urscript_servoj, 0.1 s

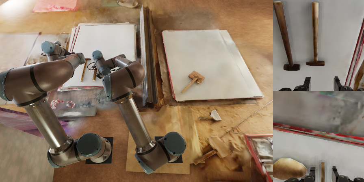R joints 118 -32 66 -123 -90 17, 628 267 5, -1 0 -100, -21 98 0, 31. L joints 106 -58 95 -160 -98 14, 712 516 218, 56 0 -83, 0 100 0, 42. Camera -133 -41 1069, 51 2 -86, -1 -100 -2
servoj([2.0617, -0.5662, 1.1503, -2.1437, -1.5627, 0.2933]) # right
rq_move(166) # right
servoj([1.8432, -1.0139, 1.6611, -2.7871, -1.7156, 0.2378]) # left
rq_move(133) # left

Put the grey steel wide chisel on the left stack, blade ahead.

servoj([2.0489, -0.6913, 1.1766, -2.0457, -1.5626, 0.3054]) # right
